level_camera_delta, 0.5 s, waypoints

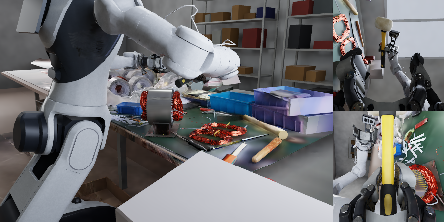R 129 138 1231, -30 24 92, 40 91 -10, 22. L 8 107 1467, 86 0 -50, 0 -100 1, 78. Camera 396, 0 24 97, 100 0 0

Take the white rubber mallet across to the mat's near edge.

R508510441491489477478 L492501506500500500502
